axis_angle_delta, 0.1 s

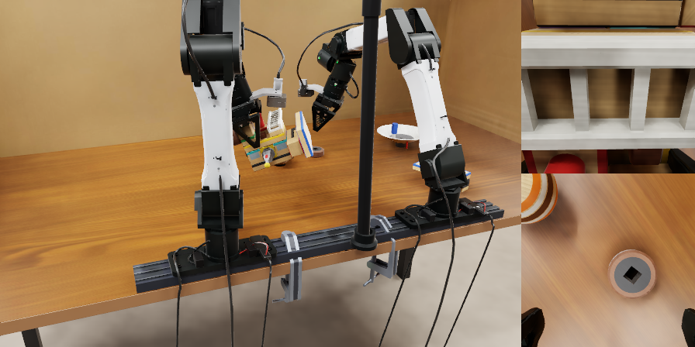R 446 -164 108, 18 27 -95, 79 -62 -3, 83. L 216 111 172, -15 -34 -93, -93 38 1, 63. Camera -722 420 517, 87 -30 -40, -33 -95 -1

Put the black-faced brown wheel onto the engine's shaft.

right position: 1.1 -1.1 -1.3; rotation: -0.99 0.02 0.14 3.2; gripper: 8.4
left position: 0.0 0.0 0.0; rotation: 0.45 -0.61 -0.65 0.1; gripper: 2.3
